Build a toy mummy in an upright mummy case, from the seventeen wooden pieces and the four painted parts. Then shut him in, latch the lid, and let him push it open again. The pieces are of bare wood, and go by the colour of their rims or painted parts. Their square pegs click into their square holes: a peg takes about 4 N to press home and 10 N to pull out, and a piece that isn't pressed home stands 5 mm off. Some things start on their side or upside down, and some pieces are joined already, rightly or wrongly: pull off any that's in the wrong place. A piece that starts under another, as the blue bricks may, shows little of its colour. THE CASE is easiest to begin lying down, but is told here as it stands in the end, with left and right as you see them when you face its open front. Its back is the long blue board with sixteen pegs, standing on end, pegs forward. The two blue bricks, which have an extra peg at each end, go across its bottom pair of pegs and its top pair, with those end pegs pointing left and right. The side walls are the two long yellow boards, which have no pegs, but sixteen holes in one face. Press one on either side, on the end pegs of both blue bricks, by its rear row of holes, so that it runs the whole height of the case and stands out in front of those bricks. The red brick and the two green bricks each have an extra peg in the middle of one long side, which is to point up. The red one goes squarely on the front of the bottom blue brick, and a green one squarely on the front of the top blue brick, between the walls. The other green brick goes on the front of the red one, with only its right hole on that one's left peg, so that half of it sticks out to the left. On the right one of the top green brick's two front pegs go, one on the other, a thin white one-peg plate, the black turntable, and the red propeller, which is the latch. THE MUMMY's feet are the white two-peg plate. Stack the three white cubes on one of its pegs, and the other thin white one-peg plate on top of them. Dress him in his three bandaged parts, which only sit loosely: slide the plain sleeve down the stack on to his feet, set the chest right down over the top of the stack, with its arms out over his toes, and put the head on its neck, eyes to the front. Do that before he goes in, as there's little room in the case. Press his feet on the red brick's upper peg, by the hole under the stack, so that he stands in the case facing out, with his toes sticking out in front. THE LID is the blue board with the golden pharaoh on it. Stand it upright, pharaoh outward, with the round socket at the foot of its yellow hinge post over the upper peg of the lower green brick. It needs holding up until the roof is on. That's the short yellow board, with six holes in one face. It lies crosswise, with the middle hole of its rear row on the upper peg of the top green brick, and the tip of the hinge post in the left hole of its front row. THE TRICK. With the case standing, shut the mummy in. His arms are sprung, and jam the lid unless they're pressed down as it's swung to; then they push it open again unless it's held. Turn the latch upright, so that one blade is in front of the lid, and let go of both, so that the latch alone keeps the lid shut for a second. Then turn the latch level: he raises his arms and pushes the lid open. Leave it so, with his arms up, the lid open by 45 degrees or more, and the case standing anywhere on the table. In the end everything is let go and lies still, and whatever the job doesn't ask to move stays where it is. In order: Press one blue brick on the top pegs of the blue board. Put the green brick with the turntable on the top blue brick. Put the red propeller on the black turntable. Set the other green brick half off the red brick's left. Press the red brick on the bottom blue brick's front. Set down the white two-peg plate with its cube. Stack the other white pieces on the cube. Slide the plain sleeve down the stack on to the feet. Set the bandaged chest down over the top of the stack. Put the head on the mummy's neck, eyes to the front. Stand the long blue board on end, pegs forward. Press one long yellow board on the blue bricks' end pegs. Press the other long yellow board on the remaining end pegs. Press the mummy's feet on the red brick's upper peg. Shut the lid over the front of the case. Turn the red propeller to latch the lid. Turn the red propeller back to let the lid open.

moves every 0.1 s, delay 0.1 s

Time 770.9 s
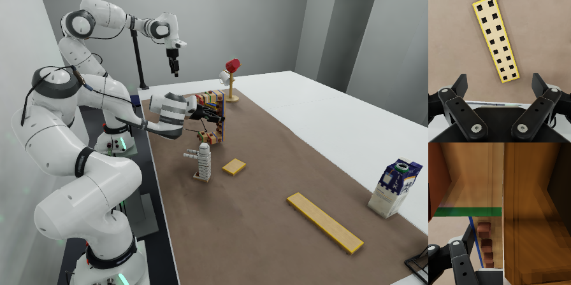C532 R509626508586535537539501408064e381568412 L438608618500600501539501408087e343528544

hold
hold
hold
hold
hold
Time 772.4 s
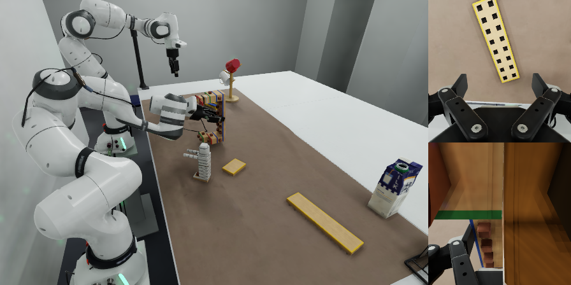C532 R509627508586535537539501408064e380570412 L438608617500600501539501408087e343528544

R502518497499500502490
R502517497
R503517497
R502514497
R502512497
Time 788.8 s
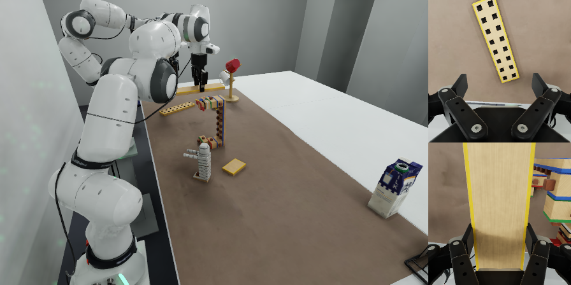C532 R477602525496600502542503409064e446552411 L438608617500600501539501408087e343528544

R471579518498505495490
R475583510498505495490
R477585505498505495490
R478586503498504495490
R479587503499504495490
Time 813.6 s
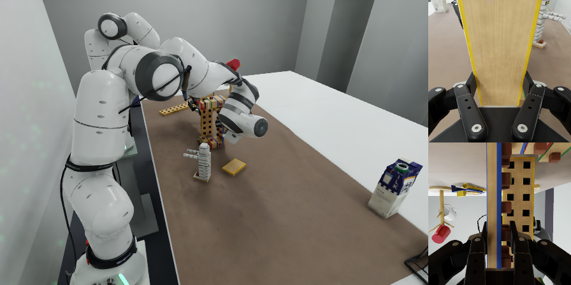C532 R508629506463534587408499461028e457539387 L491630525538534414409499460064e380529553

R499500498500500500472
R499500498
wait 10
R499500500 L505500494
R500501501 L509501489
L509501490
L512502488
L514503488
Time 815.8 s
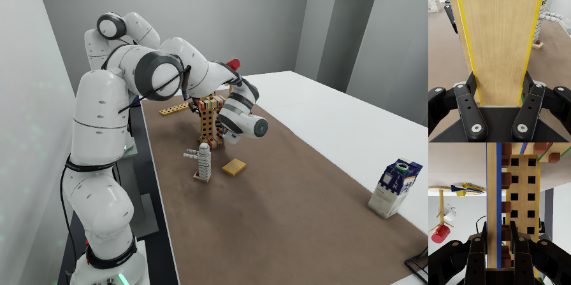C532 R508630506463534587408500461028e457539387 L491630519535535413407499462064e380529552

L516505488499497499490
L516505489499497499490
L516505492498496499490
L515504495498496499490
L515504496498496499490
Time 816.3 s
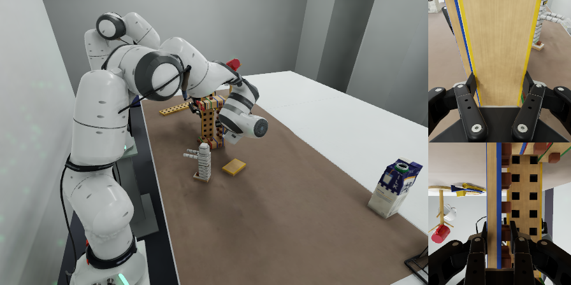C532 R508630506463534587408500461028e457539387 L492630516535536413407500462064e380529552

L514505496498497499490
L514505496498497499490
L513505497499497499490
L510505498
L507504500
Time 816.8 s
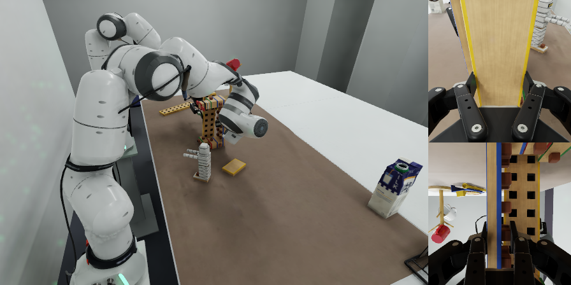C532 R508630506463534587408500461028e457539387 L494630516538534414409499460064e381530551

L505502499
L504502499
R500502501 L504503497
R500503501 L504503496
R499503502 L504504493
R498502503 L505504490500501498490
R497502504 L505504487
R496502505500499500490 L505504484
R496502505 L505504484
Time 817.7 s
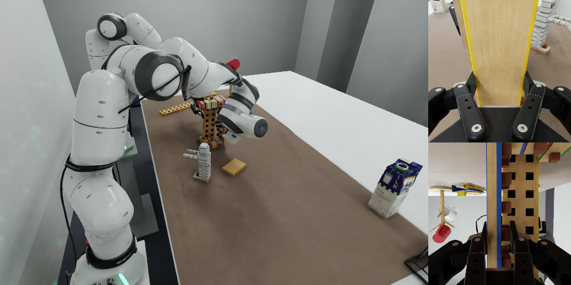C532 R509630506464534587408499461028e457539387 L495630516539534414409499459064e382530551

R496502505 L504504485
R496502505 L502502489
R496502505 L500501492
R496502505 L500500492
R496502505 L500500492
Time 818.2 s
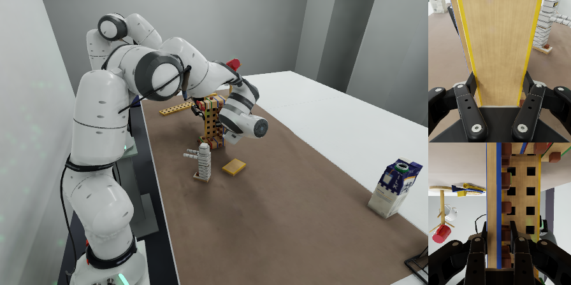C532 R509630506464534587408499461028e457539387 L496631514539534415409499458064e383530551

R496502505 L500500492
R496502505 L500500492
R496502505 L500500492
R496502505501499499490 L500502491498502503490
R496502506502499497490 L501504489496502506490
R496502506501499499490 L501504489498502502490
R495502506500499500490 L501504489499503498490
R495502506500498502490 L500502489501503494490
R495502506499498503490 L500501489502503491490
R495502505500498502490 L500501490501503495490
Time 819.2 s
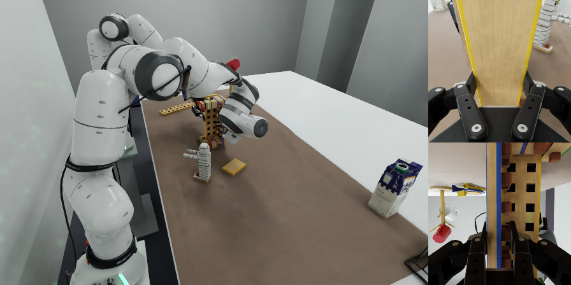C532 R509630506464534587408499462028e457539387 L497633513539534414409499458064e384531551

R495502506500498500490 L500501492499502500490
R496502505501498498490 L499501494498502504490
R496502505502498496490 L499502494496502507490
R497502505501498498490 L497502494498502504490
R497502505500498500490 L496502493499502500490
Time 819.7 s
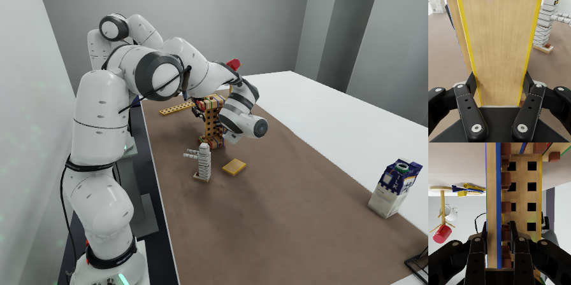C532 R509630506464534587408499462028e457539387 L497633513539534414409500459064e384531551

R497502505500498501490 L495503492501502497490
R497502505499498503490 L494503492502502494490
R498502506500498501490 L492503491501502497490
R498502506500498500490 L491503491499502500490
R498502506501498498490 L493503492498502504490
R497502505502498496490 L495502493497502507490
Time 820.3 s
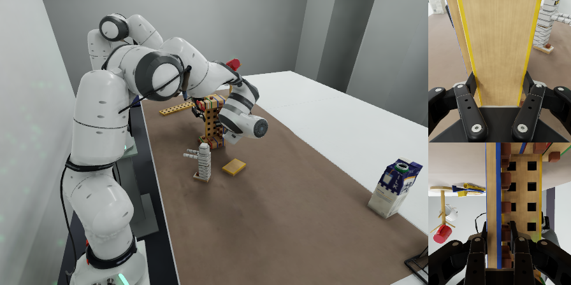C532 R509630506464534587408499462028e457539387 L497633512539534414409500459064e384531551

R496502505501498498490 L497502494498502504490
R495502504500498499490 L498503494500502500490
R494502504500498501490 L500503495501502497490
R494502504499498503490 L502503496502502494490
R493502503500498501490 L504503497501502497490
R492502503500498499490 L506503497500502500490
R493502503501498498490 L504503497498502504490
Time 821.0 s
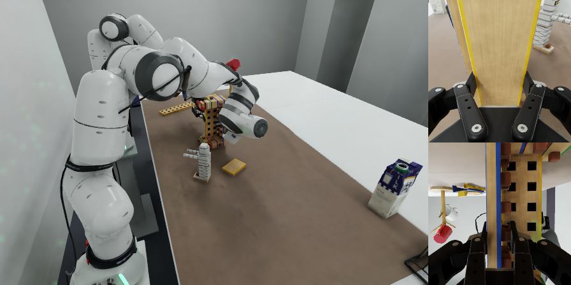C532 R509630506464534587407499462028e457539387 L497633513539534414409500458064e384531551

R494502504502498496490 L502502496497502507490
R494502504501498498490 L500503495498502504490
R494502504500497499490 L497503494500503500490
R494502504500497499490 L497503494
R494502504500497499490 L497503494
R494502504500497499490 L497503494
R494502504500497499490 L497503494
R494502504500497499490 L497503494
R494502504500497499490 L497503494
R494502504500497499490 L497503494
R494502504500497499490 L497503494
R492501506501497499490 L500499489
R490501508501496500490 L503496484500503499490
R486499513501496500490 L503495479499504499490
R483498517502495500490 L504494474499504499490
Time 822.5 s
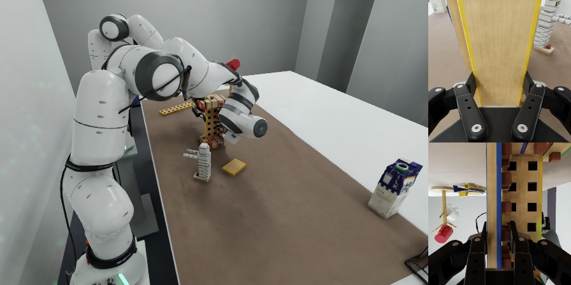C532 R509630506464534587407499463028e457539387 L497633512539534414409500458064e385531551

R481498519502495500490 L504493472498505499490
R480497521502495500490 L505492471498505499490
R480497521502495500490 L505492472498505499490
R480497521502495500490 L505492472498505499490
R480497521502495500490 L505492472498505499490
R480497521502495500490 L505492472498505499490
R480497521502495500490 L505492472498505499490
R480497521502495500490 L505492472498505499490
R480497521502495500490 L505492472498505499490
R480497521502495500490 L505492472498505499490
R480497521502495500490 L505492472498505499490
R480497521502495500490 L505492472498505499490
R490500509501497500490 L502496488499503500490
R501503496500498499490 L499500505500501500490
R500503496 L498500505
R500503496 L498500505
R500503496 L498500505
R500503496 L498500505
R500503496 L498500505
R500503496 L498500504
R500503496 L498500504
R500503496 L498500504
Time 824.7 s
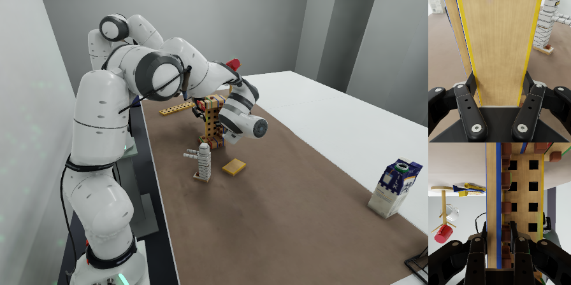C532 R509630506464534587407499463028e457539387 L497633512539534414409500459064e385531551

R500503496 L498500504
R500503496 L499500504
R501503496 L499500504
R501503496 L499500503
R502503495 L500500503
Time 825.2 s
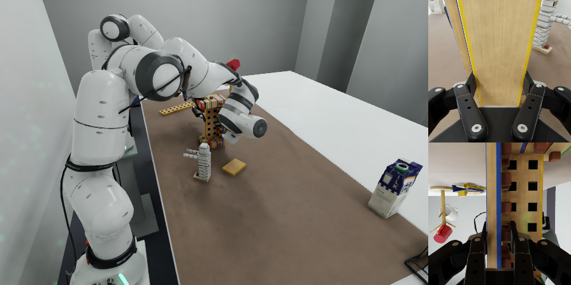C532 R508630507464534587407498462028e457539387 L497633512538533414408500460064e385531551

R502503495 L500500503
R502503496 L500500503
R502503496 L500500503
R502503496 L500500503
R502503496499499498527 L500500503501499500523
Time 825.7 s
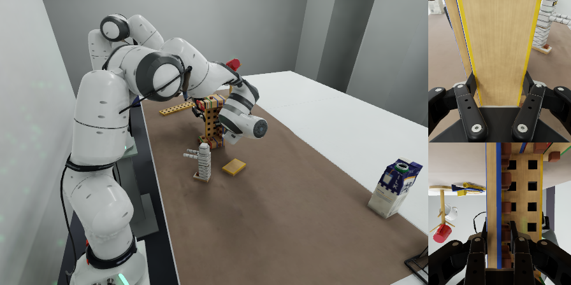C532 R508630506464533587408498462028e458540387 L497633512538533414408500460064e385531551

R502503496499499498527 L500500503501499500523
R502503496499499498527 L500500503501499500523
R503501497500499499518 L500500501501500500516
R502497499500500499506 L498500495
R501494500 L497501492
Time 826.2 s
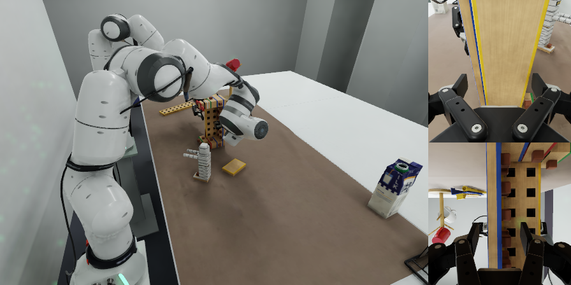C532 R509632505463535586408499461055e458540387 L498633515539534414409500459087e385531551

R501494501 L497500492
R501494501 L497500494
R500494501 L498500497
R500495501
R499497500
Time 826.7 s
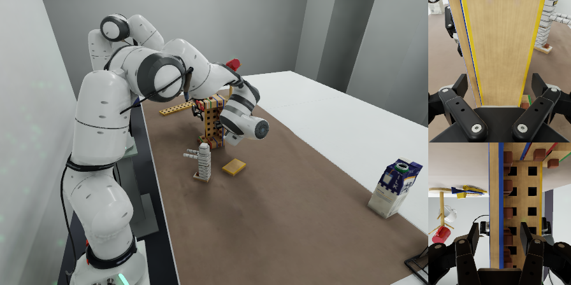C532 R509631505463534586408499461055e458540387 L497633512537534414408500460087e385531551

hold
R504493488500501501500 L494494514
R510487477500502502500 L488489525499498501500
R517473457 L478485544499497508500
R521461440499502503500 L468482558498497514500
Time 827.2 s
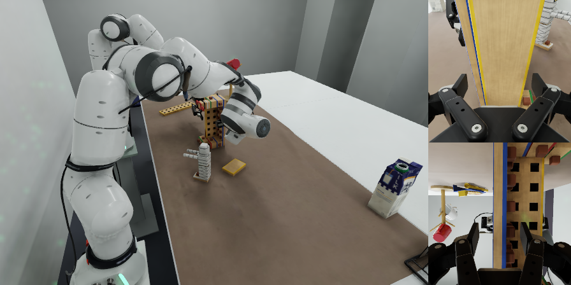C532 R512628502464534587408501461055e456538384 L496633518537536415409499459087e383530552

R514439447499503503500 L464484560498495523500
R503423462500503503500 L464487556498493529500
R490412480500504502500 L467491548499492532500
R482410491499504502500 L470493543499491534500
R474414495498507502500 L473493543500490534500
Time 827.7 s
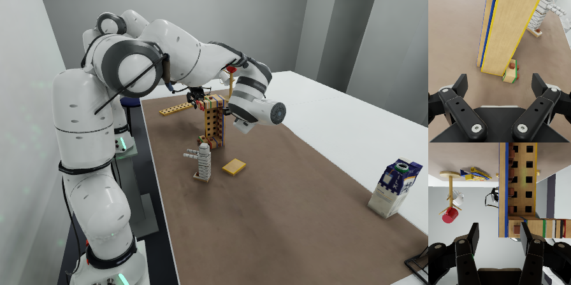C532 R517603489465533588407501463055e449531373 L485630540530549418417472453087e376529555

R469419497498509502500 L474493544501490534500
R449447499498518501500 L475493546502489534500
R430472500498526501500 L475493546503488533500
R429492498499526501500 L475494546504486533500
R434501491500523502500 L475496546505486532500
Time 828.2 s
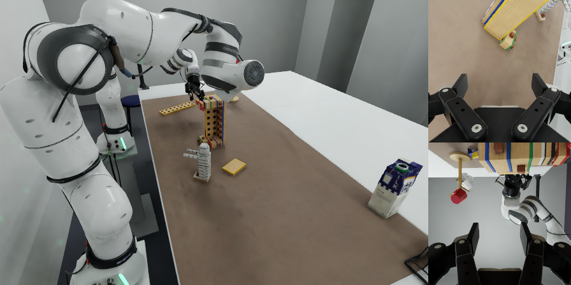C532 R504576492481534592402502479055e429526359 L476630559517564425444444439087e374528557

R460504486500515503500 L475497546506485532500
R483505486501509504500 L475498546507484532500
R498505491501506504500 L476499547508483531500
R504505496501504504500 L476501547508483531500
R504505499501504504500 L477503548509482530500
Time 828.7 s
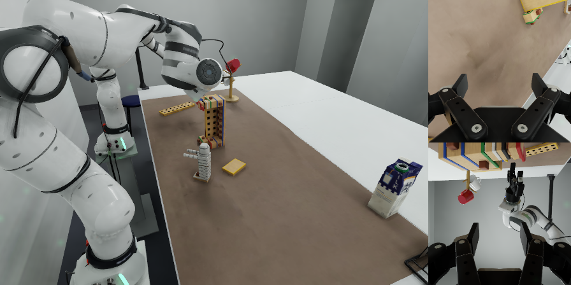C532 R490576490494535593400503493055e415526348 L465628579502579438487439422087e373529558

R504503499501503504500 L477506549509482530500
R503503499501503503500 L477509549510481529500
R502502500 L477512549511480529500
L477516549513480528500
L477519548513479527500
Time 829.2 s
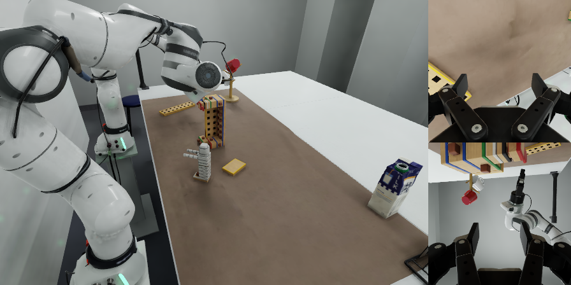C532 R491576489496534594400500496055e415526348 L457630597490587451524455414087e376530561

L477528548514479526500
L477536548515478525500
L479554546515479522500
L481570544515481520500
L485569534512485516500
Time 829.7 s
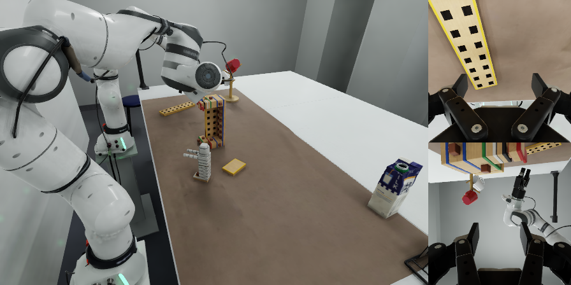C532 R491577489496534594400499496055e415526348 L448640616475591466557485419087e383532565

L486563523508489513500
L490542511504493508500
L492524504501496505500
L493510501500497503500
L494504500
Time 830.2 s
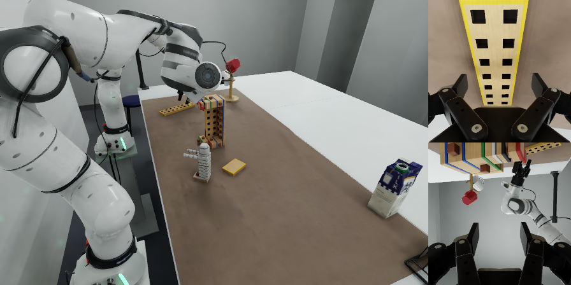C532 R491577489496534594400499496055e414526348 L445657624468591472566500425087e392537569

L494504500
L495504499
L495504498
L496504497
L497504497
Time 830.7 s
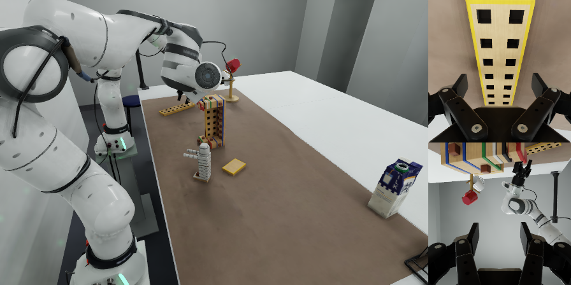C532 R491577489496534594400499496055e414526348 L444657624468591472567501426087e392537569

L498503497
L500502498
hold
hold
hold
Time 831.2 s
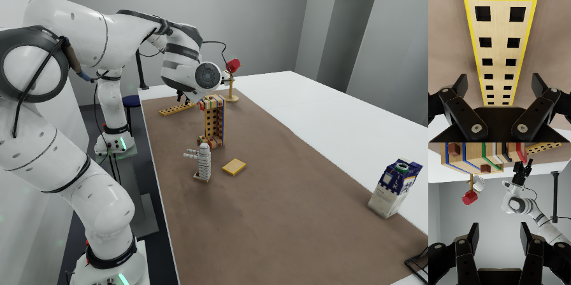C532 R491577489496534594400499496055e414526348 L444658623467590472567501426087e392537570

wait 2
L499504500
L498507499
L498510498
L498512498
L498513498
L499513498
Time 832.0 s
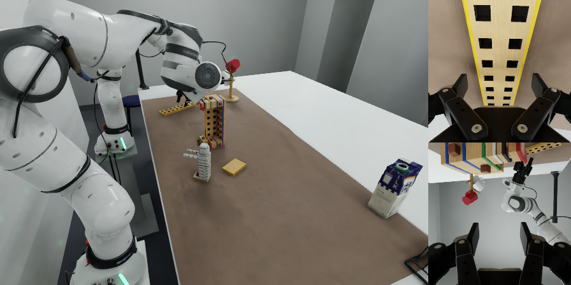C532 R491577489496534594400499496055e414526348 L443660623466589471567502426087e393538570

L499513499
L500510499
L501507500
L502505500
L502504500
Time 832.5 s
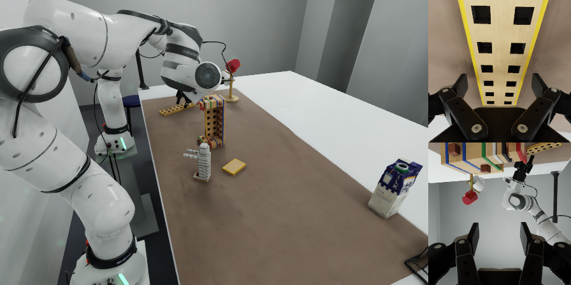C532 R491577489496534594400499496055e414526348 L442663622465589471567502426087e394538570

L502504500
L502504500
L501503500
hold
hold
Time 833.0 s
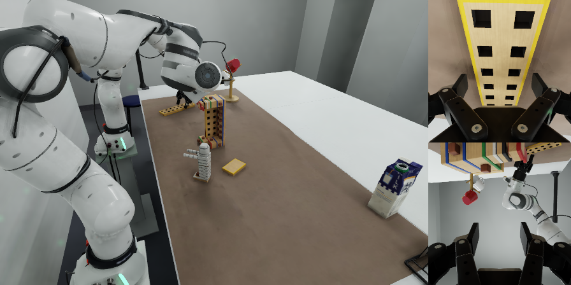C532 R491576489496534594400500496055e414526348 L442664623466590472567502426087e394538570

L501499499
L501498499
L501498498
L501498498
L501498498
L501498498
L501498498
L501498498
L501498498
L501498498
L501499498
hold
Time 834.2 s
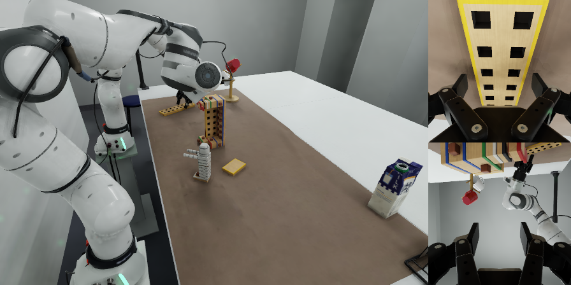C532 R491577489496534594400499496055e415526348 L443664623467590472567502426087e394538570

hold
hold
L499500499500500500460
L499500500500500500460
L500500500500500500460
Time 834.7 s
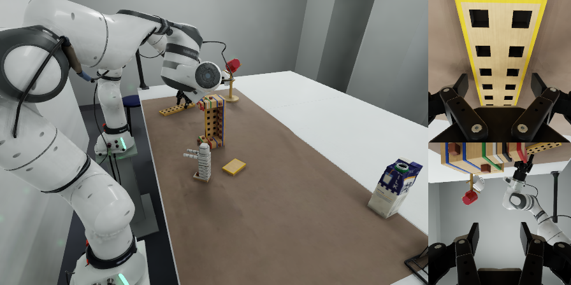C532 R491577489496534594400499496055e415526348 L443664622467590471567501426069e394538570

L500500500500500500460
L500500500500500500460
L500500500500500500460
L500500501500500500460
hold
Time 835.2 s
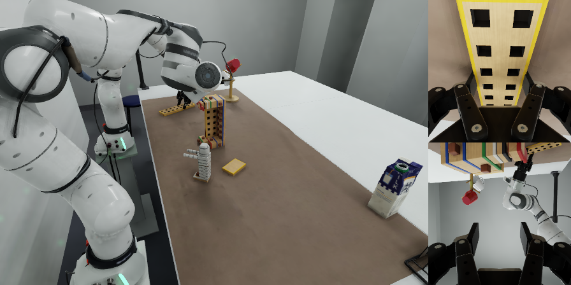C532 R491576489496534594400499496055e415526348 L443664622467590471567501426064e393537570

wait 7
L500490500
L500479500
L500463500
L499449500
L498449501
L497455503
L495472504502500503490
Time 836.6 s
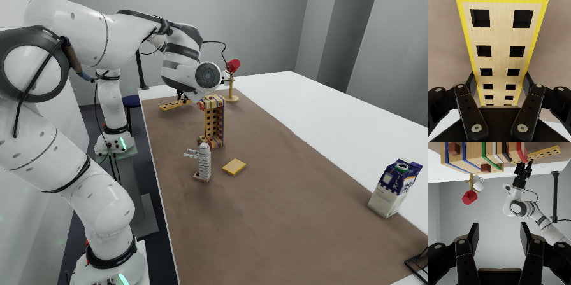C532 R491576489496534594400500496055e415526348 L444651621470591470567498426064e388535568

L494486505502500504490
L494495505502500505490
L494498506502500506490
L494498506502500506490
L494498506502500506490
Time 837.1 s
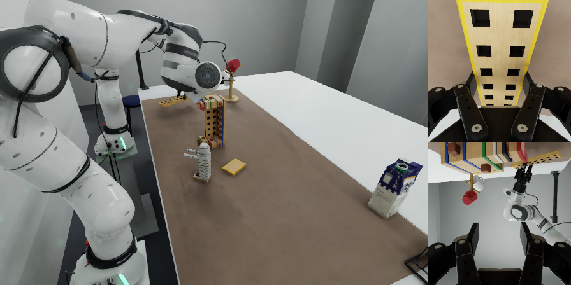C532 R491576489496534594400500496055e415526348 L444647621471591469567496426064e385533567

L496498507503500505490
L498499506502500504490
L501501504
L502502502
L502503501
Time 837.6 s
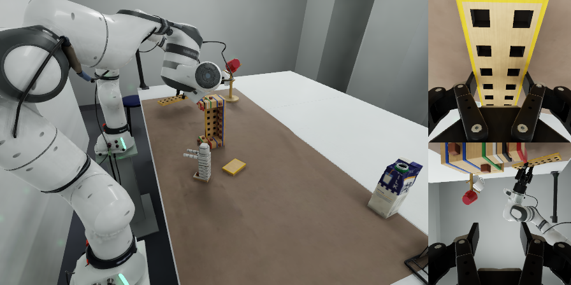C532 R491576489496534594400500496055e415526348 L442646622468590471568501426064e386534567

L501502500
hold
hold
hold
hold
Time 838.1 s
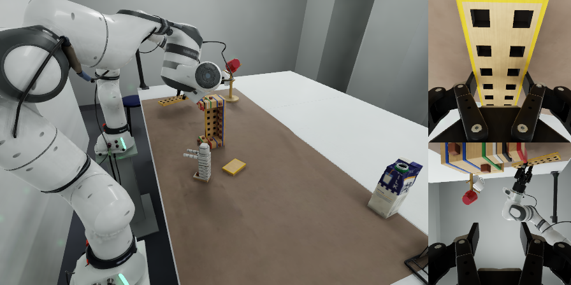C532 R491576489496534594400500496055e414526348 L443646623467590471567501426064e387534567

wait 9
R484503501500500500532 L501494490497504497490
R467506502500500500532 L503489481494508495490
R441512503500500500530 L505481468488514491490
R421517501499500499517 L507476457484518488490
R422515495 L510474449481520484490
